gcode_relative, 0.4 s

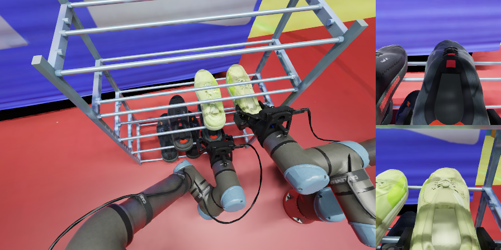R 382 -214 392, 92 -3 -39, -3 -100 1, 76. L 378 -100 229, 93 -10 -36, -11 -99 1, 85. Camera 110 68 928, 42 -10 -90, -23 -97 0

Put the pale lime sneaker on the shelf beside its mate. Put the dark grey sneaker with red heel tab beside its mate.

T1 G91 G1 X-0.2 Y-0.2 Z-0.3 A-0.2 B0.0 C0.0 S87.6
T2 G91 G1 X0.8 Y-0.1 Z-0.5 A-0.1 B0.0 C-0.1 S87.6
